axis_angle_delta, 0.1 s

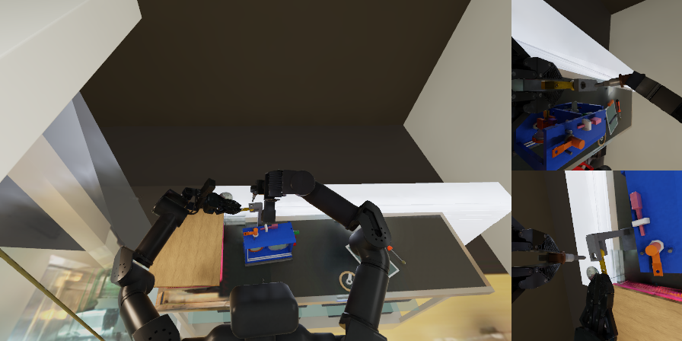R 603 -18 321, 57 23 -79, -6 97 23, 17. L 587 65 209, 11 -86 -49, -99 -12 -1, 14. Camera -85 24 1179, 68 -4 -73, -3 -100 2

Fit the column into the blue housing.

right position: -1.4 1.8 0.3; rotation: -0.76 -0.63 0.15 14.0; gripper: 0.0
left position: 0.0 0.0 0.0; gripper: 0.0
